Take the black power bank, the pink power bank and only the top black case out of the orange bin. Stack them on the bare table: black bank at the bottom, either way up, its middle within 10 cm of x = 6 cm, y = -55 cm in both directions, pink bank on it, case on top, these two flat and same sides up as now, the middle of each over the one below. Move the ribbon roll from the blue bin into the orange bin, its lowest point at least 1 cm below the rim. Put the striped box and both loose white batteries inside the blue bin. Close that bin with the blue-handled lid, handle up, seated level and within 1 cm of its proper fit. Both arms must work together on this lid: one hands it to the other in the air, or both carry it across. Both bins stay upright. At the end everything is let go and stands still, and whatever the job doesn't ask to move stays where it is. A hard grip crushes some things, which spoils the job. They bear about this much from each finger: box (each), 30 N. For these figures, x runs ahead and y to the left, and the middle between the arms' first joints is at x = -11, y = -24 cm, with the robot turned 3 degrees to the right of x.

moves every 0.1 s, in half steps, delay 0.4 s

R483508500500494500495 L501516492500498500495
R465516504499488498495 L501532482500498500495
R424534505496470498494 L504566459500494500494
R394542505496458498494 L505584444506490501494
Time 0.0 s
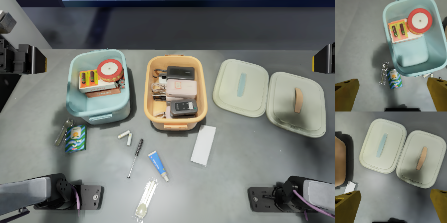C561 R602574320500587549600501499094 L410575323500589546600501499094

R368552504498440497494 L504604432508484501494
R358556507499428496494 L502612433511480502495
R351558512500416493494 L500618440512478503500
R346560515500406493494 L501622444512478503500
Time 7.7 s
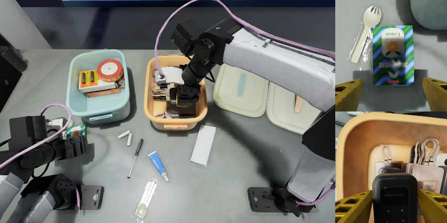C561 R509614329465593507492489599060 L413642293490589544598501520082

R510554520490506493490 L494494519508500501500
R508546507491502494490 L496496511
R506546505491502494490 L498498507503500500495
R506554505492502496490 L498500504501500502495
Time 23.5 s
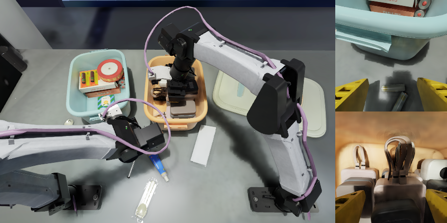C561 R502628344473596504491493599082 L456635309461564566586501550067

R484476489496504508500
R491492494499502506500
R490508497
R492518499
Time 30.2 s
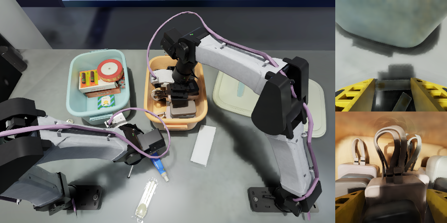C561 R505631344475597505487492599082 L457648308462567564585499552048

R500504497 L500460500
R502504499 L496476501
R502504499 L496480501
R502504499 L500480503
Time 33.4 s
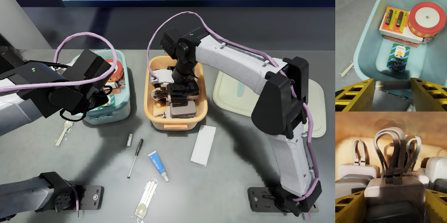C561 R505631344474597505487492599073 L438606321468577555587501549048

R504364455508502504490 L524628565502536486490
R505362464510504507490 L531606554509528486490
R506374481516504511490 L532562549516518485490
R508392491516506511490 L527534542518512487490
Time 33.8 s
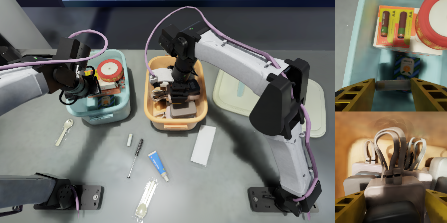C561 R505627340477597500486497599073 L426623338477586545594507534048

R509406496516504511490 L524512535516508485490
R504416499516504511490 L522506529513506488490
R504416502516504511490 L519518518509504488490
R502416503516504511490 L518528514506504491490
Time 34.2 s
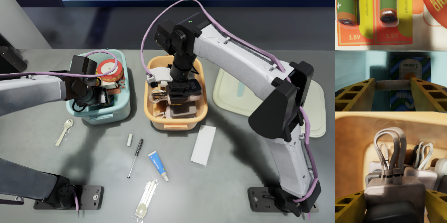C561 R505620334479598497485500599073 L427640342483588544597507523048

R502420503516504511490 L518536511504504489490
R502434503514502509490 L518538511504504489490
R503458500509502506490 L517528512504504489490
R500488503 L518518514507504490490
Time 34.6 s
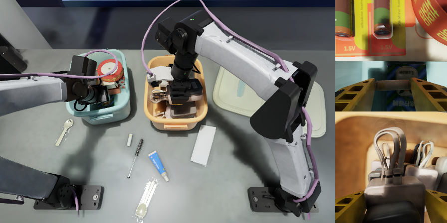C561 R505618334479598497486500599073 L427640344485586548597505522048

R496510505 L518512514507504490490
R496518505 L518512511504504489490
R496516505 L517512510503504490490
R495516504 L517512510503504490490
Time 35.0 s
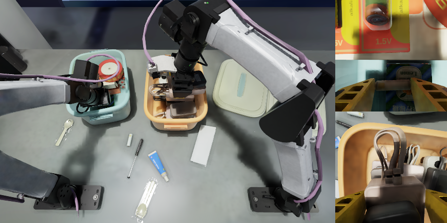C561 R506607333474596503487493599073 L427644344485587547597505522048

R497516502 L516510508503504490490
R497516502 L512510503502504493490
R497516502 L507510500
R498516501 L504508495
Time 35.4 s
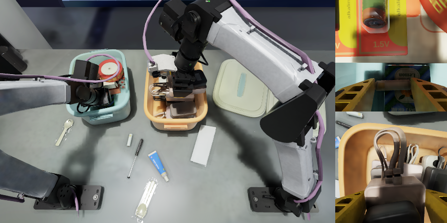C561 R506606334474596504488492599073 L428644345485586548597504522048

R498512501 L501508494
R498504501 L498508491
L498508491
L498508491
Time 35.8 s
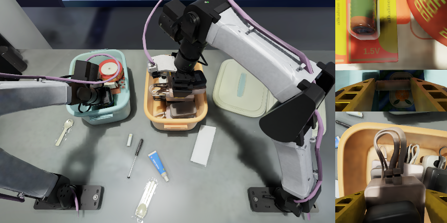C561 R506608334475597504488493599073 L429644347489585552598500521048

L498506491
L498508491
L498508491
L498506491
R521500492 L499506496497500500490
R544500485500504500490 L500506500500500500490
R590492470501510502490 L500506500500500500514
R622460463508516507490 L502506499500500500512
R651436464514524512490 L502506499500500500511
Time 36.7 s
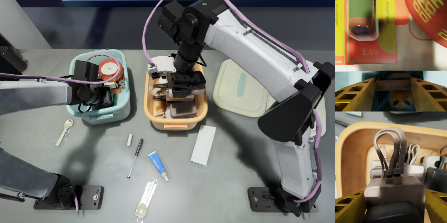C561 R506609334475597503488493599073 L430644347489585552598500521048

R661442464514530512490 L500490510
R657460462513530510490 L500486510
R655474456510530507490 L500486510506500501500
R654480455508530507490 L500472510
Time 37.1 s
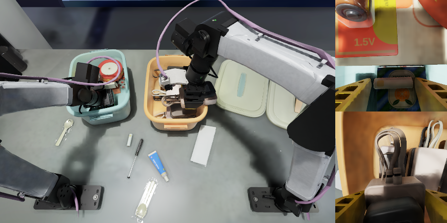C561 R516616328480598499490499599073 L430646346490586550598499520060

R656482451506530505490 L500456510
R656484448506530505490 L502418506
R654486442504530505490 L504382502506502501500
R652492436501528504490 L514342492509506498500
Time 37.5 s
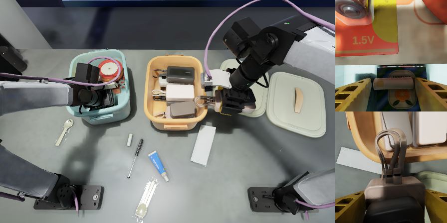C561 R544611321478597506509496600073 L430647345490586550598499520060

R649496433498526504490 L523324480509510498500
R645516431498522504490 L542340443504516499474
R640530430498518504490 L554364412498518501474
R621566434498514504490 L564406379494518502486
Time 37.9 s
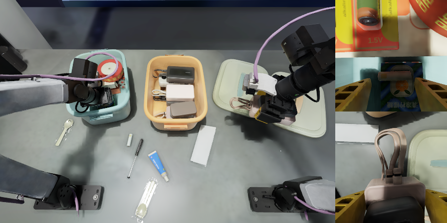C561 R575609314480597515534492594073 L430639344490587548598500520060

R604590445501510504490 L567430367494514502500
R571620464504506505490 L567458362497510502500
R554634485508506504490 L562480363498506501500
R532624506511502502490 L557518372497502502500
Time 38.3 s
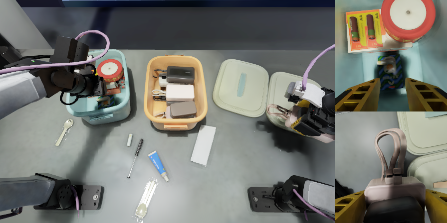C561 R602613304484597518555494584073 L437617336496586551600499510034

R520606517513500500490 L556540385500498503500
R515562524515498496490 L546574428503494500500
R512534523515498496490 L536594465508490497500
R506512515512500499490 L523588510512486493500
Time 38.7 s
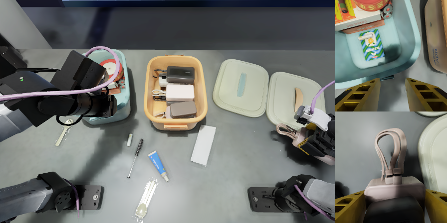C561 R614630296484598514562499578073 L451611317503587549600499495034

R499504508507500502490 L528568537516488488500
R493512500504500505490 L533528548521490482500
R489520496500500507490 L533504548521492482500
R488528494500500507490 L526486541521492484500
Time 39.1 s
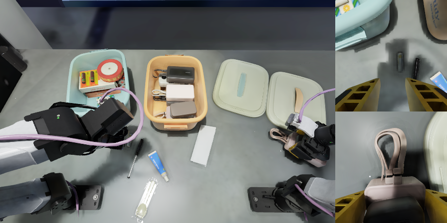C561 R617644297486597518562495578073 L458628298500591540599505488034

R488528494500500507490 L520480533516494488500
R490518497502500506490 L512480526514494492500
R492508499502500506490 L507482522512494493500
R490504497502500506490 L506482521511494494500
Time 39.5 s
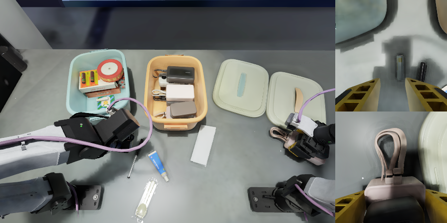C561 R618646298487597520562493578073 L460638299501591542599504490034

R488504494500500507490 L504482519512494496500
R487504492500500507490 L505484516510496497500
R487504492500500507490 L505486514508496497500
R488502491499500506490 L504488509506498495500
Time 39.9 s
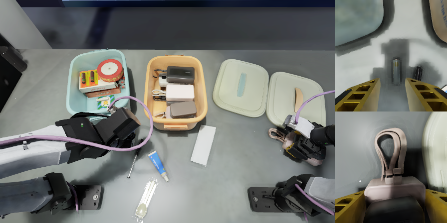C561 R618648298487597520562492578073 L462638301503590544599501490034

R491502492 L505488506
R491502492 L505490504
R493502490 L504494502
R494502492
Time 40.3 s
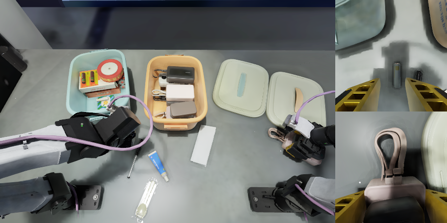C561 R618648299486597521562492578073 L461637302502589546600502491034

R494502492
R495502494
R495502494
R495502494
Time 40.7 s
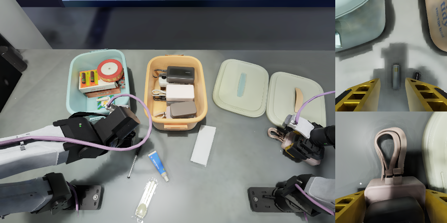C561 R617648299485597521562492578073 L462636303504588548600500492034

R497502492
R497502492
R498502494
R496502495
R496502495
R498502494
R498502494
R498502494
R496502495
R498502494
R498502494
R498502494497500502514 L502520496498502501494
R496502495497500502512 L504538492498502501494
R496502495497500502511 L504558492498504501500
R505500506 L499578486495504504500
R510500513 L499572488497504502500
R510500513505500496500 L502558493
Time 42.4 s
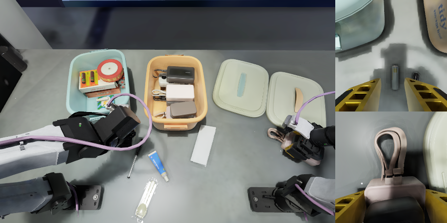C561 R617648298484597520562494578078 L463636304505587549600499492031

R510484513505500496500 L505546496
R510466513506500495500 L504544495
R504426515508504497500 L500534493
R500386517510508497500 L496526491
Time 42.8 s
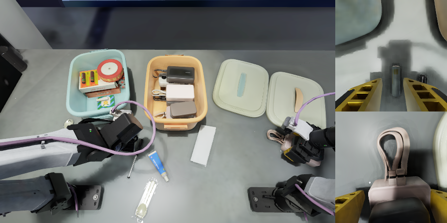C561 R615649296482597518562497578084 L462645303504588548600501491029

R478352531514518499500 L496518491
R453340538516524505500 L493518488495502504500
R410358547517532512510 L489520486495502506471
R386378558518540517510 L488520484495502506471
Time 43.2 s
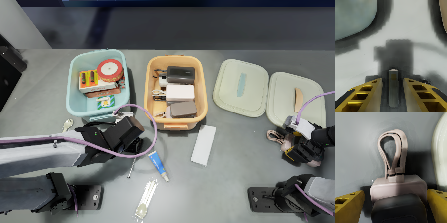C561 R616644296482597518563497578084 L464649304505587549600499491029

R364412572519548518506 L489518486495502506489
R364434585522556519500 L489518486494502505491
R369454599526566515500 L489518486494502505491
R375460614534572512500 L489518486494502505491
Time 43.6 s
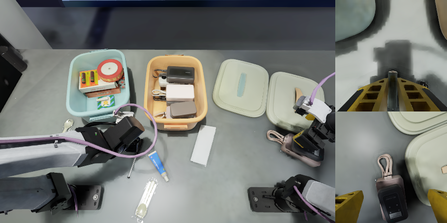C561 R611624302487596526567489574088 L464648304506587550600498491012

R376460631541576512500 L488518484492502506491
R374458642546578511500 L488518484492502506491
R369452649551578512500 L488518484492502506491
R363446651554576512500 L488518484492502506491
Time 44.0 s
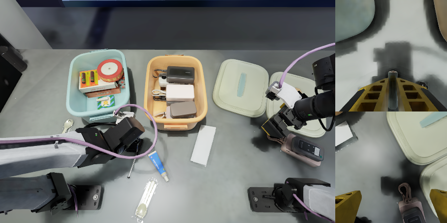C561 R583617309485594529577493564093 L464648304506586551600498491010

R361444647555574514500 L487496482490502507491
R360444643554570515500 L487474482490502507491
R359446636552566513500 L488456484492502506491
R352454629549560516500 L492440489495502504491
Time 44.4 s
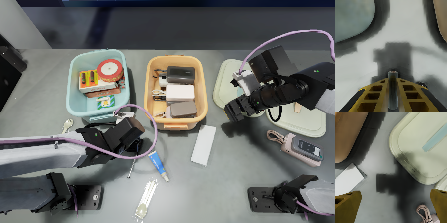C561 R561619322496592539590486542093 L464648304507586551600498491010

R360470610540552513500 L502446499
R382466596534548509500 L503462500
R409462581532542506500 L500478500
R423466571528536504500 L501482502
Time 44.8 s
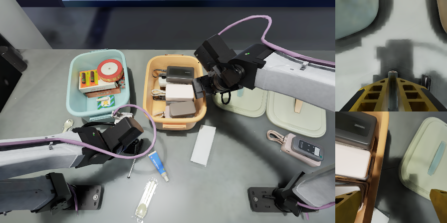C561 R537616341510584554597479514093 L462647302504588548600500490010

R446478548521526502500 L506480505
R464488535516518501500 L508480507
R487488520512512499500 L509480508
R496482515513510500500 L508484507
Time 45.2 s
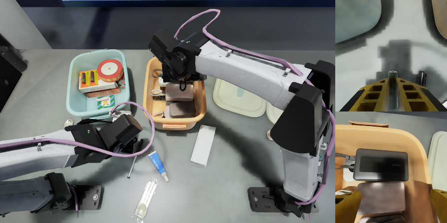C561 R515615355518577561598482494093 L462643301503588547600501490010

R497478512514508502500 L504492505
R494476515515506504500
R489476518515504506500
R487476520515504506500
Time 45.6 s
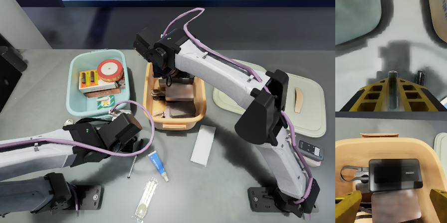C561 R510616359524576561597481487093 L463642302504588547600500490010

R488482517514504505500
R491490512511502504500
R495498506505500504500
R497502502
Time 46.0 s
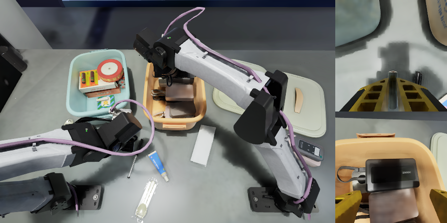C561 R510615359525575561597480485093 L463641302505588548600500490010

R500496500
R500492500
R502492499
R503492498
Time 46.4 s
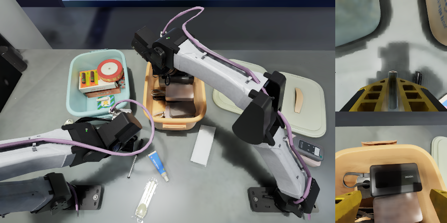C561 R509614360525572564597482483093 L463641302505588548600500490010

R503492498
R503492498
R500486500
R500484500
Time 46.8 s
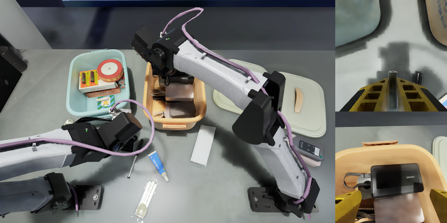C561 R509615361525572565597483483093 L463641302505588548599500490010

R499484498
R499486498
R499490498
R499496498
hold
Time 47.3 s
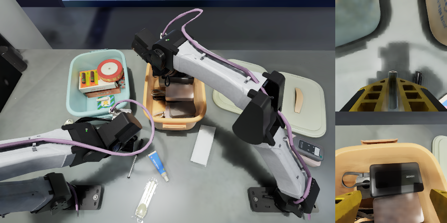C561 R509615360525572564597482483093 L463641302505588548599500490010

R497506500
R497506500
R498522501499502496500 L496510498
R498540504500504493500 L492520499
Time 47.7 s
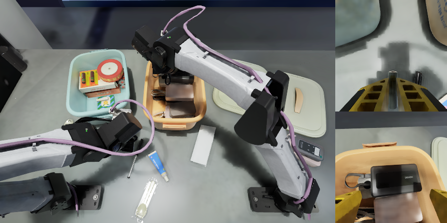C561 R509613360524572565597483483093 L463641302505588548599500490010

R498558504500506490500 L488530497
R499578506499508486500 L485540494
R499590506499508486500 L488542497
R499596506499508488500 L492540499
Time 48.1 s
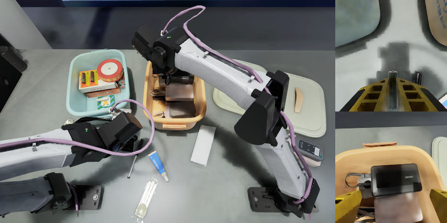C561 R509613360524572565597484483093 L463641302505587548599500490010

R502588506500506490500 L496528501
R502578506502506493500 L500516500
R500562507502506493500 L499510498
R502548506504506495500 L496510498
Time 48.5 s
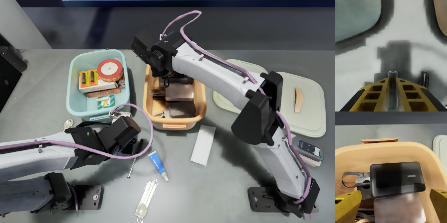C561 R509618360526572564597481482093 L461646301505588548599500489010

R514536505504506495500 L494510495497498502517
R526538501502504493500 L492512493497498502517
R532532489502504493500 L492510493497500502515
R526506481508504497500 L494508495
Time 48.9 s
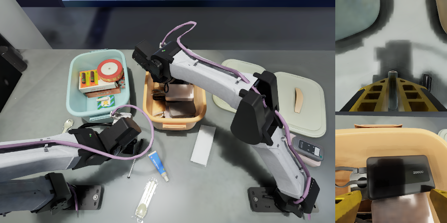C561 R509624360527573563596480482093 L462647302506587549599499489010

R523486480508504501500 L496504498
R523488478507504500500
R519492486507506500500 L499506496
R515494494506506498500 L500512490
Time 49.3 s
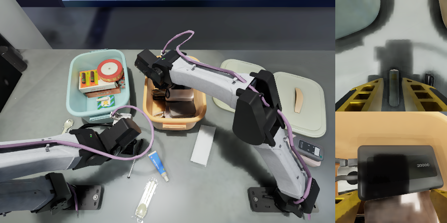C561 R510631358529573562596477482093 L461648302505587548599500489026

R510478503506506498490 L499516486
R507462502505506496490 L501516484
R503448510502482496494 L504508489
R502446516498458497500 L506502495
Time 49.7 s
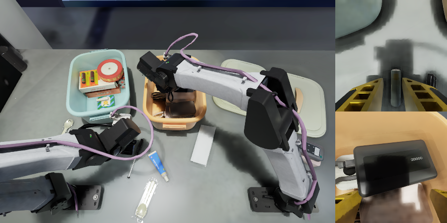C561 R512629355527573563596479483093 L461649301505588548599500490026

R500464517490428493500 L504500499
R491474524485410494500 L503500498
R476484528485398494500
R466494525484390492500
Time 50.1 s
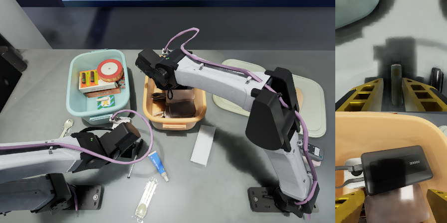C561 R511624355524573564597479487084 L460651300504588547599501489026

R463502520484386489500 L502500499500498500474
R462504516484382489500 L500500500500498500474
R464500512485382486500 L500500500500498500488
R462494513488382487500 L500500500500500500488
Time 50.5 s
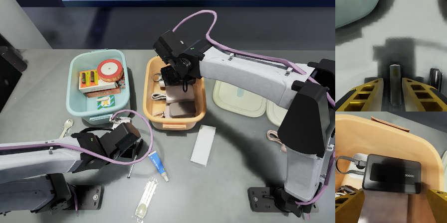C561 R514619357506577563595477519084 L460651300505588548599500489026

R461508512490386483500 L500500500500500500488
R468540501485390476500
R480562490482410476500
R490564483482430479500
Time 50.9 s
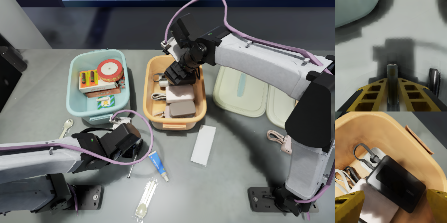C561 R512615362477583551567475570084 L461651299505588548600500490013

R496558475482456486500
R497548480484474492500
R496546485486486495500 L499478498
R497544492488492497500 L499456498
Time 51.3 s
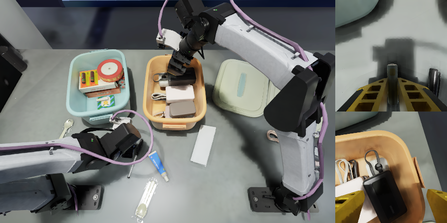C561 R507610367463584540530471591084 L461651299505588548600500490013

R495546496489494498500 L500438500
R494546499489496498500 L505428504
R494542499490498500500 L503448500
R498526501493500500500 L495474496
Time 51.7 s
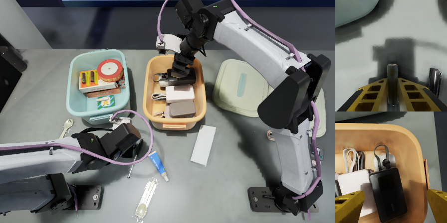C561 R508612364462588530512472595084 L460651299504588547600500490013

R500504500 L494490495
R500494500 L497490500
R500494500 L502488503
R500494500 L505486504
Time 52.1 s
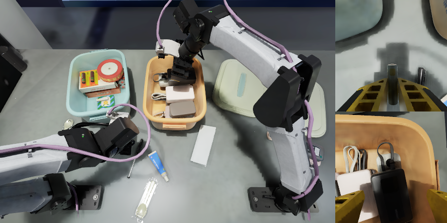C561 R507617364463589525510477597084 L461642300506587548600499490013

R500494500 L506486505
R500494500 L506488505
R500494500 L504492502
R500494500
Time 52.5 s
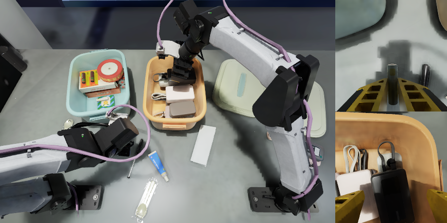C561 R507618364462589524510478597084 L460643299504588547600501490013

R500494500
R500494500
R500494500
R498508501499498498500 L500484497
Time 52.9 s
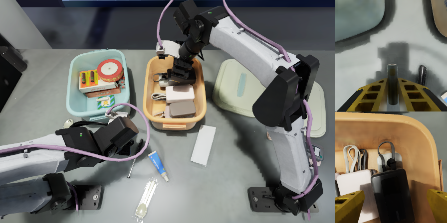C561 R507618364462589524510478597084 L460641299505588548600500490013

R497522502496498495500 L500468493
R495536504492496493500 L498430487498502501490
R497556502487496490500 L491402482
R499574496485494486500 L476376488494504505490
R504578489483494488500 L460366493490506510490
